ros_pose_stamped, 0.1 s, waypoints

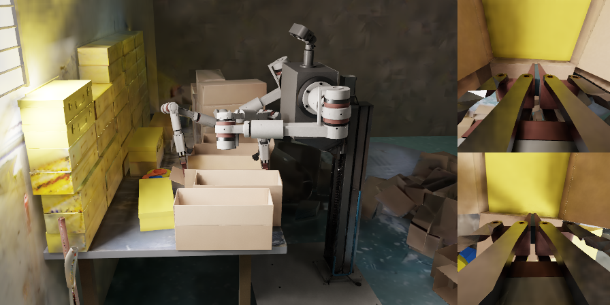R 526 -111 132, -15 26 -96, 2 97 25, 0. L 155 -66 124, -10 -16 -98, -3 -99 16, 0. Camera 524 1775 922, -10 -93 -34, -99 11 0
right_pose: {position: {x: 0.5261, y: -0.1112, z: 0.1316}, orientation: {x: 0.000, y: -0.989, z: -0.129, w: 0.074}}
right_gripper: {position: 0.0000}
left_pose: {position: {x: 0.1546, y: -0.0662, z: 0.1244}, orientation: {x: 0.995, y: -0.021, z: -0.050, w: 0.081}}
left_gripper: {position: 0.0000}

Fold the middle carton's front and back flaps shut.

right_pose: {position: {x: 0.5285, y: -0.1122, z: 0.1370}, orientation: {x: -0.007, y: -0.989, z: -0.129, w: 0.073}}
left_pose: {position: {x: 0.1528, y: -0.0651, z: 0.1301}, orientation: {x: 0.995, y: -0.027, z: -0.053, w: 0.079}}
